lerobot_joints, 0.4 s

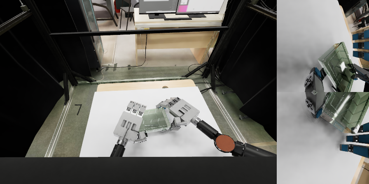R joints 114 -70 24 78 -86 -20 -63, 459 -185 26, -3 -1 -100, -100 -6 3, 100, tips -98 -40 148, -152 -185 137, -110 -183 140, -63 -171 138. L joints -90 -104 -23 63 -69 52 -103, 403 4 59, 18 4 -98, 97 18 18, 137, tips -102 38 147, -152 198 132, -123 215 130, -92 229 130. Torso joints 453. Base. Head 0 50. Camera 129 -1 701, 64 1 -77, 0 -100 -1
{"right_j1.pos": 114.0, "right_j2.pos": -70.1, "right_j3.pos": 23.7, "right_j4.pos": 78.4, "right_j5.pos": -85.9, "right_j6.pos": -19.7, "right_j7.pos": -62.5, "right_grip.pos": 71, "right_thumb_x.pos": -98.3, "right_thumb_y.pos": -40.3, "right_thumb_z.pos": 148.0, "right_index_x.pos": -151.8, "right_index_y.pos": -184.8, "right_index_z.pos": 136.6, "right_middle_x.pos": -109.6, "right_middle_y.pos": -183.3, "right_middle_z.pos": 140.4, "right_ring_x.pos": -63.1, "right_ring_y.pos": -170.6, "right_ring_z.pos": 138.1, "left_j1.pos": -89.8, "left_j2.pos": -103.8, "left_j3.pos": -22.9, "left_j4.pos": 63.0, "left_j5.pos": -68.6, "left_j6.pos": 52.0, "left_j7.pos": -103.3, "left_grip.pos": 94, "left_thumb_x.pos": -102.2, "left_thumb_y.pos": 37.6, "left_thumb_z.pos": 146.7, "left_index_x.pos": -152.2, "left_index_y.pos": 197.6, "left_index_z.pos": 131.6, "left_middle_x.pos": -122.6, "left_middle_y.pos": 214.6, "left_middle_z.pos": 130.3, "left_ring_x.pos": -91.7, "left_ring_y.pos": 229.3, "left_ring_z.pos": 129.5, "t1.pos": 452.8, "forward.pos": 0.0, "left.pos": 0.0, "turn_left.pos": 0.0, "pan.pos": 0.0, "tilt.pos": 50.1}

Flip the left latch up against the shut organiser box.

{"right_j1.pos": 113.5, "right_j2.pos": -71.0, "right_j3.pos": 24.2, "right_j4.pos": 78.8, "right_j5.pos": -82.2, "right_j6.pos": -19.5, "right_j7.pos": -68.2, "right_grip.pos": 67, "right_thumb_x.pos": -98.0, "right_thumb_y.pos": -40.4, "right_thumb_z.pos": 148.0, "right_index_x.pos": -152.0, "right_index_y.pos": -185.0, "right_index_z.pos": 136.4, "right_middle_x.pos": -110.0, "right_middle_y.pos": -183.8, "right_middle_z.pos": 140.3, "right_ring_x.pos": -63.0, "right_ring_y.pos": -170.5, "right_ring_z.pos": 138.1, "left_j1.pos": -89.9, "left_j2.pos": -103.6, "left_j3.pos": -23.0, "left_j4.pos": 63.1, "left_j5.pos": -68.8, "left_j6.pos": 51.8, "left_j7.pos": -103.3, "left_grip.pos": 96, "left_thumb_x.pos": -102.1, "left_thumb_y.pos": 37.2, "left_thumb_z.pos": 146.8, "left_index_x.pos": -152.6, "left_index_y.pos": 198.1, "left_index_z.pos": 131.3, "left_middle_x.pos": -122.9, "left_middle_y.pos": 215.1, "left_middle_z.pos": 130.0, "left_ring_x.pos": -91.7, "left_ring_y.pos": 229.4, "left_ring_z.pos": 129.5, "t1.pos": 452.8, "forward.pos": 0.0, "left.pos": 0.0, "turn_left.pos": 0.0, "pan.pos": 0.0, "tilt.pos": 50.1}
